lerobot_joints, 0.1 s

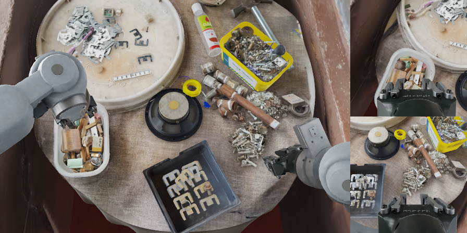R joints 13 15 -82 134 109 -29 47, 349 -209 136, 40 15 -91, 34 -94 0, 30. L joints 0 -38 54 -100 -151 14 -78, 490 221 118, 19 8 -98, 38 -92 0, 40. Camera 98 35 1024, 38 -4 -92, -10 -99 0
{"right_j1.pos": 13.2, "right_j2.pos": 15.3, "right_j3.pos": -81.8, "right_j4.pos": 134.3, "right_j5.pos": 109.3, "right_j6.pos": -29.2, "right_j7.pos": 47.0, "right_grip.pos": 30, "left_j1.pos": -0.4, "left_j2.pos": -38.4, "left_j3.pos": 53.8, "left_j4.pos": -99.9, "left_j5.pos": -151.1, "left_j6.pos": 13.9, "left_j7.pos": -78.4, "left_grip.pos": 39}

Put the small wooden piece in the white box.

{"right_j1.pos": 13.2, "right_j2.pos": 15.3, "right_j3.pos": -81.8, "right_j4.pos": 134.3, "right_j5.pos": 109.3, "right_j6.pos": -29.2, "right_j7.pos": 47.0, "right_grip.pos": 30, "left_j1.pos": -0.9, "left_j2.pos": -33.8, "left_j3.pos": 53.3, "left_j4.pos": -106.6, "left_j5.pos": -152.4, "left_j6.pos": 12.6, "left_j7.pos": -80.0, "left_grip.pos": 39}
